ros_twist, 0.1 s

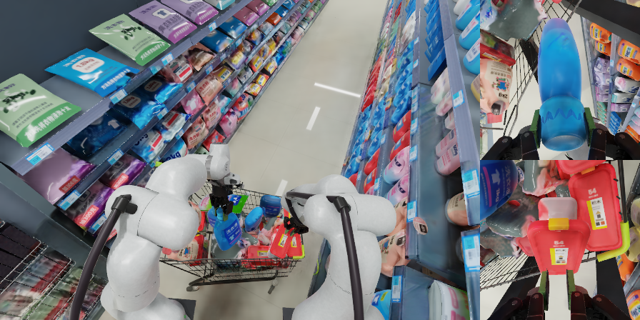R 425 -237 952, -15 28 -95, -30 -93 -23, 24. L 402 107 1133, -54 -6 -84, -55 -73 41, 54. Camera -77 6 2151, 63 3 -78, 7 -100 2

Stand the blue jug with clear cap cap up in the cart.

right_twist: {linear: {x: 0.003, y: -0.001, z: 0.001}, angular: {x: -0.01, y: -0.01, z: 0.04}}
right_gripper: {position: 0.024}
left_twist: {linear: {x: -0.042, y: 0.045, z: 0.003}, angular: {x: 0.40, y: -0.41, z: -0.47}}
left_gripper: {position: 0.014}
